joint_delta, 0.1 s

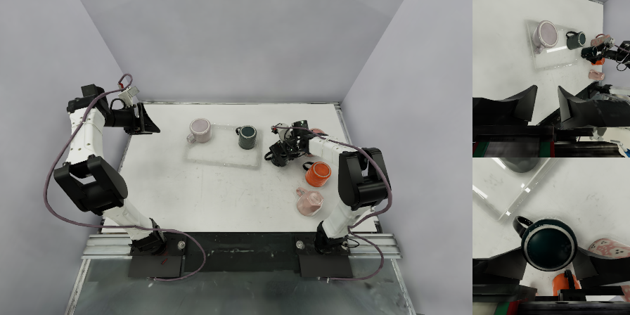R joints 10 103 61 -21 -14 -26, 378 -206 47, 41 33 -85, 64 -77 1, 84. L joints 21 102 99 -65 46 17, 381 332 242, 50 -58 -65, -24 -81 53, 46. Camera -112 12 858, 51 0 -86, 0 -100 0

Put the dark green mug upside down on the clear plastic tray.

R498479516470491499480 L500500500500500500501
